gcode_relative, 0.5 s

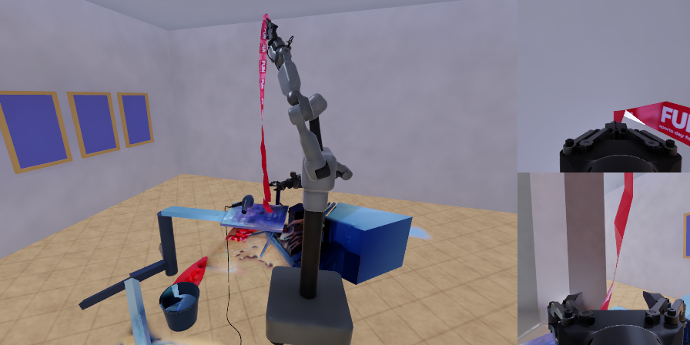R 297 -45 167, 71 71 0, 71 -71 -1, 89. L 328 -31 1205, 32 -51 80, 42 -68 -60, 2. Camera 142 1532 783, 14 -94 -30, -99 -15 0

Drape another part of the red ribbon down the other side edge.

T1 G91 G1 X9.3 Y10.7 Z0.9 A-0.3 B0.2 C-0.4 S89.4
T2 G91 G1 X0.0 Y0.0 Z0.0 A0.0 B0.0 C0.0 S0.0
